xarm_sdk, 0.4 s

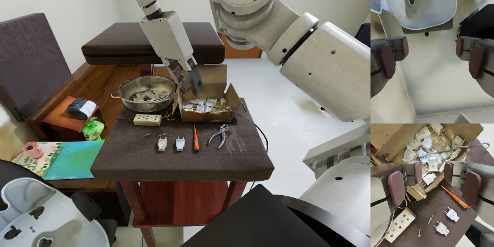R 531 -402 132, -12 -41 -91, -98 -8 16, 53. L 443 441 -26, -6 -1 -100, -65 -76 5, 102. Base. Head -35 40. Camera 48 -35 475, 63 -44 -65, -57 -82 0
right.set_servo_cartesian([531.2, -402.1, 131.8, 169.8, -22.9, -81.5])
right.set_gripper_position(448)
left.set_servo_cartesian([443.1, 441.0, -26.3, 177.3, 2.1, -40.6])
left.set_gripper_position(850)
base.move(0.0, 0.0, 0.0)
head.move(-35.0, 39.9)

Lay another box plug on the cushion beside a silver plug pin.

right.set_servo_cartesian([528.7, -436.3, 85.7, 169.7, -23.1, -81.5])
right.set_gripper_position(459)
left.set_servo_cartesian([443.1, 441.1, -26.4, 177.3, 2.1, -40.6])
